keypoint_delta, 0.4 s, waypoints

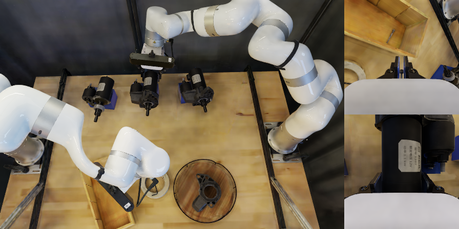R -109 901 617, -14 92 -37, -99 -14 4, 63. L -204 846 201, -53 83 16, -60 -50 62, 7. Camera 998, -1 90 43, 100 1 0

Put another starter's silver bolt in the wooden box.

R499500500461494501543506498 L415499451512497531488488530
